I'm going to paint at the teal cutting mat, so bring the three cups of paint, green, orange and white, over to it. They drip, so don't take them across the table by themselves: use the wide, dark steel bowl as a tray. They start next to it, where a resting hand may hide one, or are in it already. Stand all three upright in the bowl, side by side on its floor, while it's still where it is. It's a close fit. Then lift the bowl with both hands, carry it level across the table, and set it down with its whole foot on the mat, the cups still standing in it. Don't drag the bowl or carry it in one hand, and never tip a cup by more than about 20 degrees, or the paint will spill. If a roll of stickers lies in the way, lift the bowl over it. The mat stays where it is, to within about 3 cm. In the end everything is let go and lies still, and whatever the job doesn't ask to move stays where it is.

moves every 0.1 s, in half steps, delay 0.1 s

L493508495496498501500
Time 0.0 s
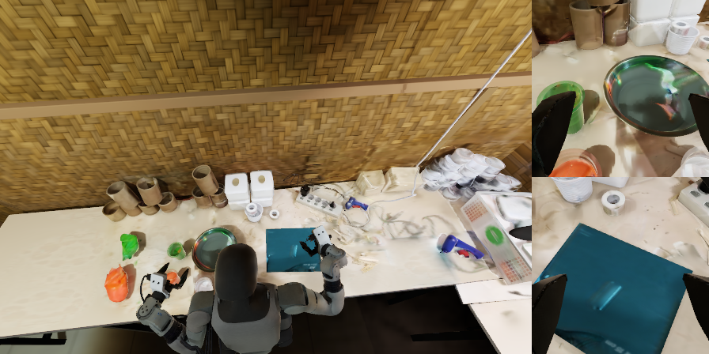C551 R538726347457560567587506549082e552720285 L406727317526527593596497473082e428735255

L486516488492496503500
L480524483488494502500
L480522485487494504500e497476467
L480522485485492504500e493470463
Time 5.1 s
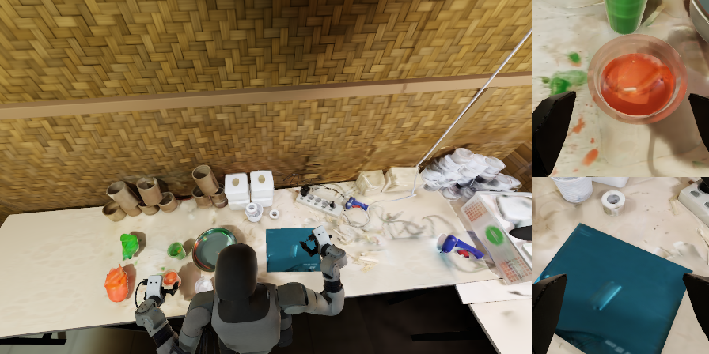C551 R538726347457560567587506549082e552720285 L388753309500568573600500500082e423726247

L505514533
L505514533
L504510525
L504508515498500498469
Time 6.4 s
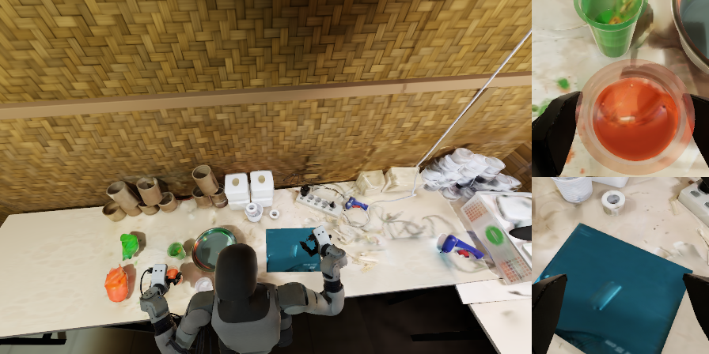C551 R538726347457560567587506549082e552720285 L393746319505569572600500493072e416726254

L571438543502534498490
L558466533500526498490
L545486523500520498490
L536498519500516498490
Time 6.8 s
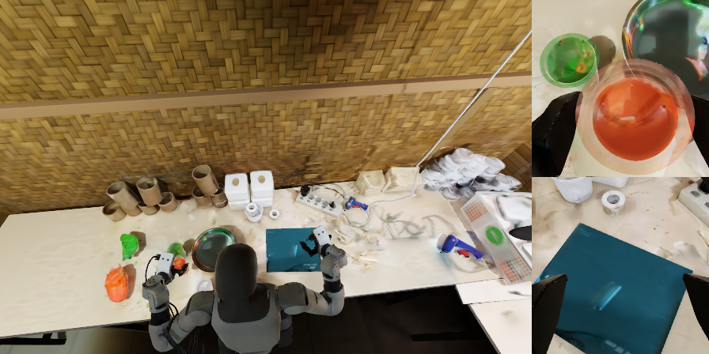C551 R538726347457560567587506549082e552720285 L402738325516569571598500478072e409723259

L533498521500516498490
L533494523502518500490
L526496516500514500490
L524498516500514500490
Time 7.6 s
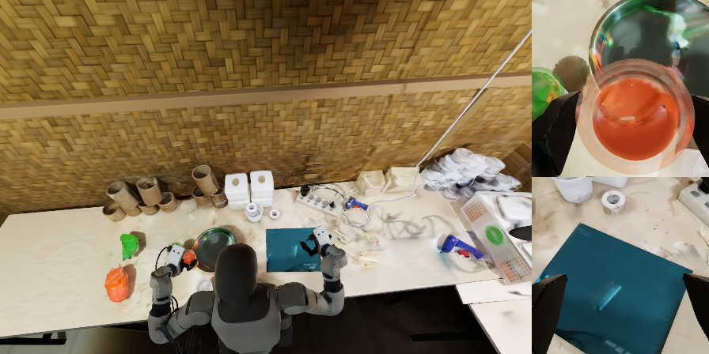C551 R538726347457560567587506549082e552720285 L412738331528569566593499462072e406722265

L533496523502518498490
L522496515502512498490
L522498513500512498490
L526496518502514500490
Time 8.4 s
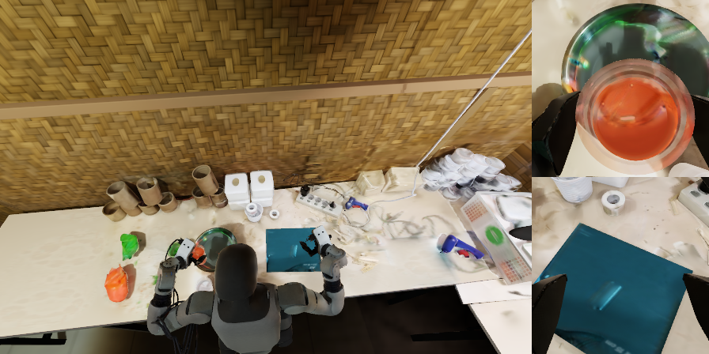C551 R538726347457560567587506549082e552720285 L422738337539570561585499447072e403719271

L526494518502512498490
L524496516502512498490
L526496518502514498490
L531496521502514498490
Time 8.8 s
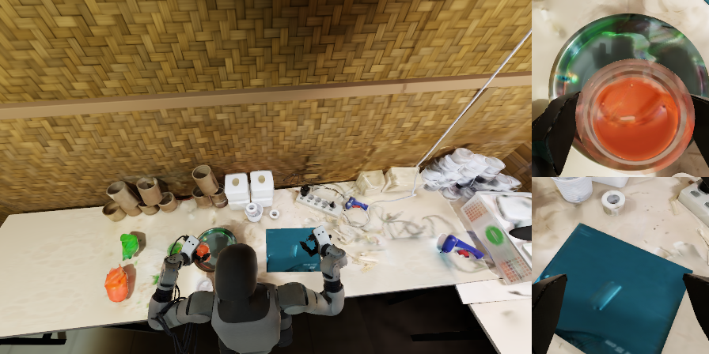C551 R538726347457560567587506549082e552720285 L426739339544569558581499441072e402719275

L531494523502514498490
L531496521500514498490e492486527
L530498518500514500490e492484525
L530496516502514498490
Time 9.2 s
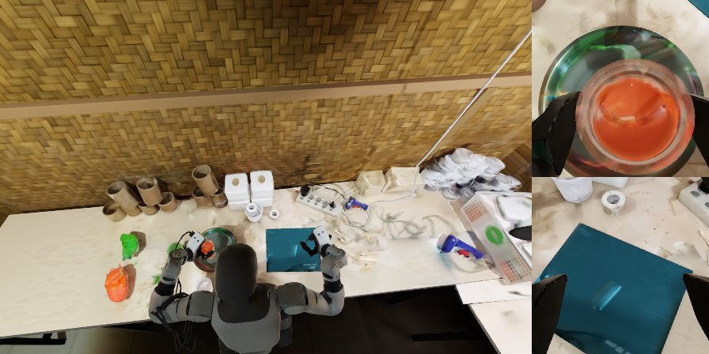C551 R538726347457560567587506549082e552720285 L431739342547570554576499435072e402718280

L530494518502512498490
L525494520502510498490
L525494520502510498490
L522496515502508498490
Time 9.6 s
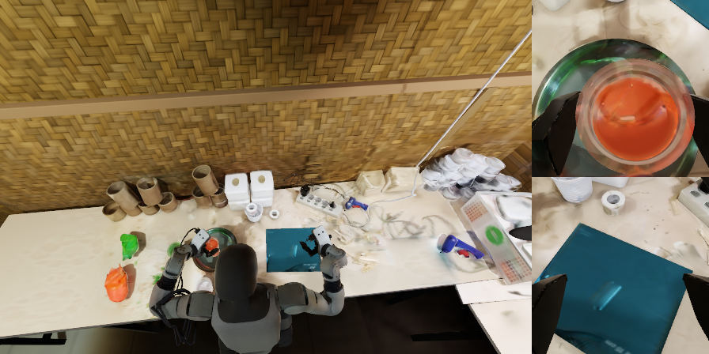C551 R538726347457560567587506549082e552720285 L435739345551569551572498430072e401717283

L522494515502508498490
L520492515504508499490
L520492515502506498490
L518492515504506499490
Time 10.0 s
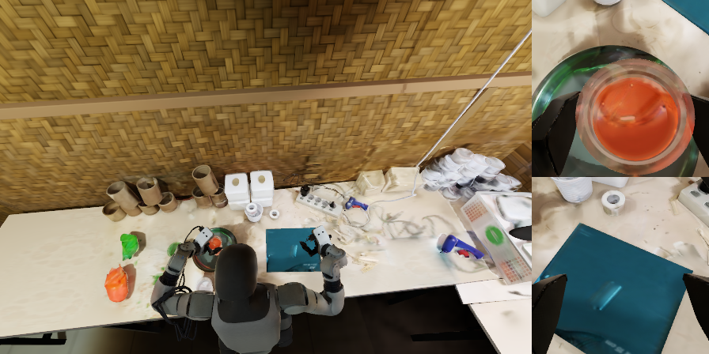C551 R538726347457560567587506549082e552720285 L439739347553570548568498427072e402717287

L516492514504504499490
L513492510
L512490512504504499490
L510490512
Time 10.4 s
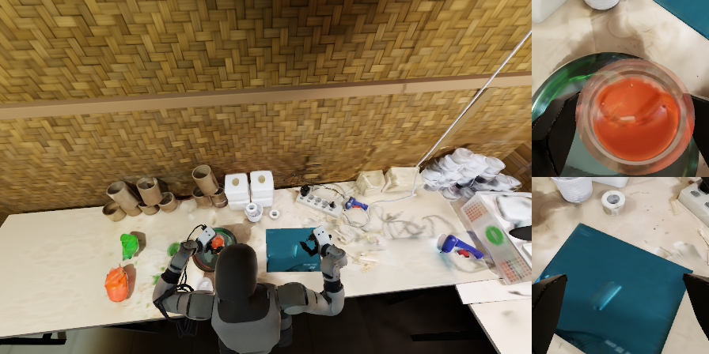C551 R538726347457560567587506549082e552720285 L441739347554570547567498426072e402717289

L512490514
L512488514504504499490
L510490514
L510490514
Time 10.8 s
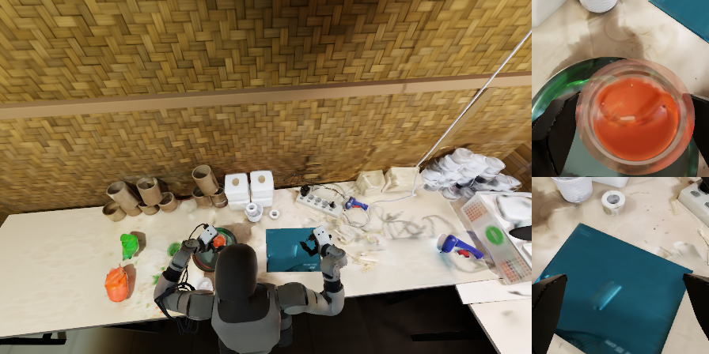C551 R538726347457560567587506549082e552720285 L442739349555570546566498424072e403717291

L512490514
L512490514505502497490
L512490512504504499490e499492510
L512488514504504499490e499490510
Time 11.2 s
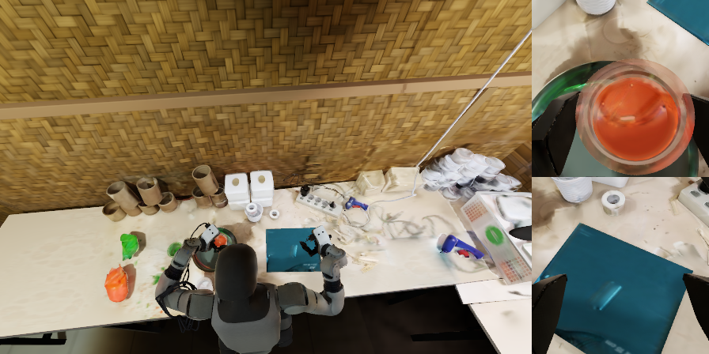C551 R538726347457560567587506549082e552720285 L444740349555570545565498424072e403717292

L512486512507504497490
L509488509505502497490
L507486509505502497490
L505486507
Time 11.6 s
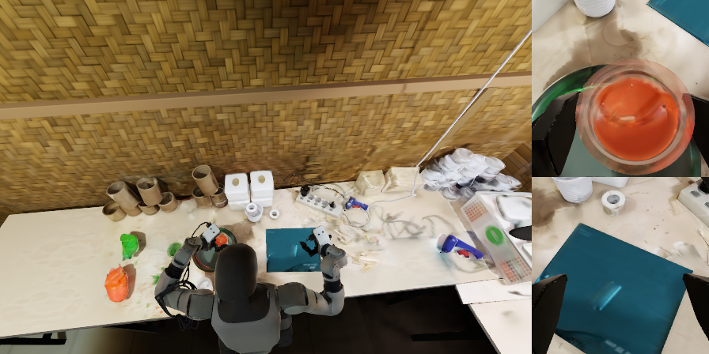C551 R538726347457560567587506549082e552720285 L445740350555570545564498423072e403716293

L505486507
L505486507
L503488507
L503492505
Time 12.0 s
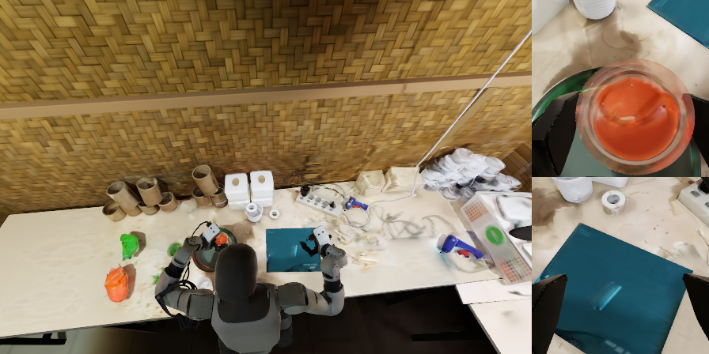C551 R538726347457560567587506549082e552720285 L445739351556569545564498423072e403716294

L502494502
L500496502
hold
hold
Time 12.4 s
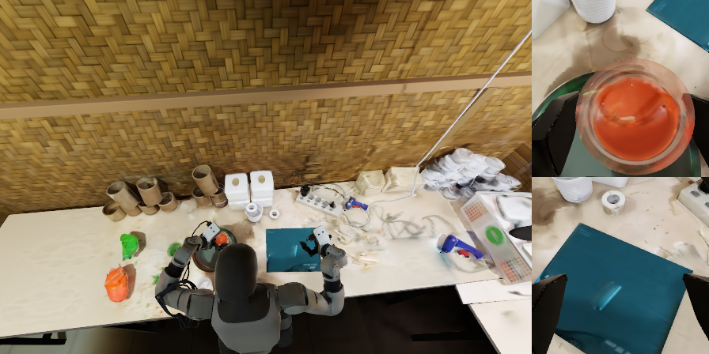C551 R538726347457560567587506549082e552720285 L445738351557569545564498423072e403716294

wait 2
L500504500
L500508500
L498512498
L498514498
L498514498
L500514498
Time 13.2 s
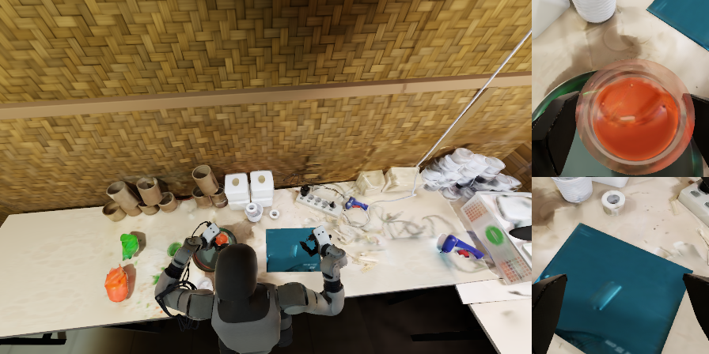C551 R538726347457560567587506549082e552720285 L445739351557568546564499423072e403716293

L501518496
L501514496
L500512498
L502514498
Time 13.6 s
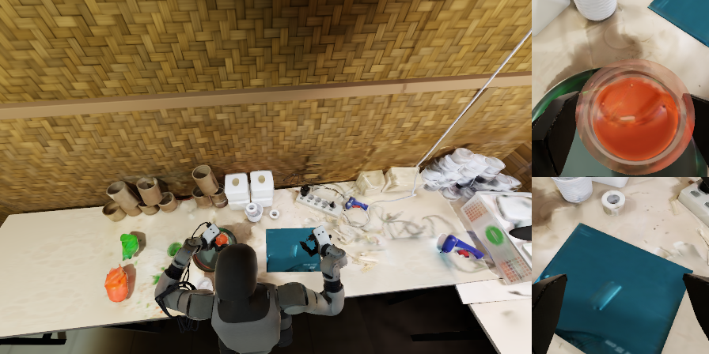C551 R538726347457560567587506549082e552720285 L445741351557568546564499423072e403717292

L501518496
L501518496
L501516496
L503516496
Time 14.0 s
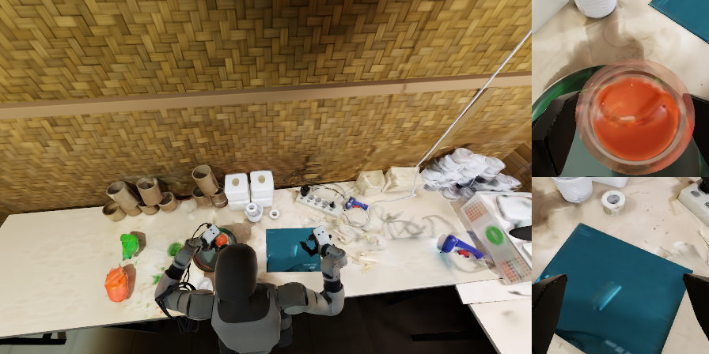C551 R538726347457560567587506549082e552720285 L444742351557568546564499423072e403718291

L503518496
L501514496
L501514496
L503514496
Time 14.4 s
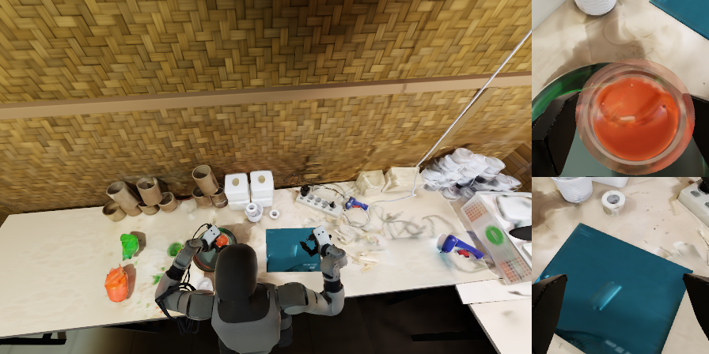C551 R538726347457560567587506549082e552720285 L444744351557568546564499423072e404718291

L503516496
L503518496
L501518496
L501518496
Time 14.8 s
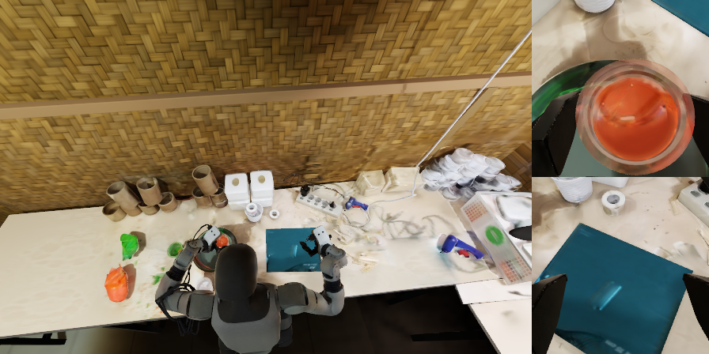C551 R538726347457560567587506549082e552720285 L445746351557568546564499423072e404719290

L501516496
L503514496
L503514496
L503516496
